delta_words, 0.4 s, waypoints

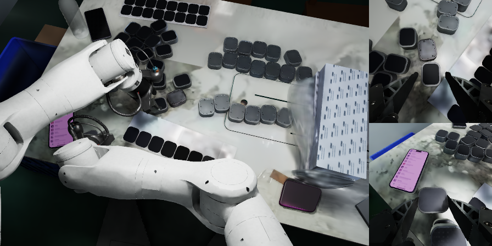R -287 791 301, -26 81 53, 90 0 44, 60. L -90 788 435, 34 93 11, 30 0 -95, 67. Camera 835, 0 91 41, 100 0 0

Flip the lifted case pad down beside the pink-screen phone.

R left 1 down 6 tipaway 0 close 12 L right 4 down 5 near 1 tipaway 0 open 1
